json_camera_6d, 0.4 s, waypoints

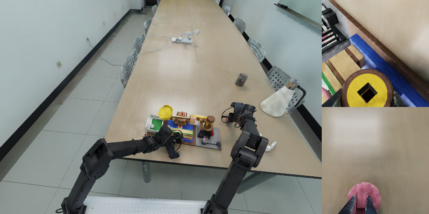R 483 69 964, 11 -4 99, 99 13 -10, 10. L 105 193 852, 68 8 73, -69 39 60, 51. Camera 820, 2 -67 -74
{"right": {"position": [0.483, 0.069, 0.964], "rotation": [0.130, -0.990, -0.054, 0.986, 0.135, -0.100], "gripper": 0.010}, "left": {"position": [0.105, 0.193, 0.852], "rotation": [0.237, 0.917, -0.321, -0.694, 0.391, 0.604], "gripper": 0.051}}

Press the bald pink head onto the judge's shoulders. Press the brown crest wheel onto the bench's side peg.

{"right": {"position": [0.483, 0.070, 0.964], "rotation": [0.127, -0.991, -0.047, 0.987, 0.131, -0.090], "gripper": 0.000}, "left": {"position": [0.105, 0.187, 0.851], "rotation": [0.244, 0.919, -0.309, -0.698, 0.387, 0.603], "gripper": 0.011}}
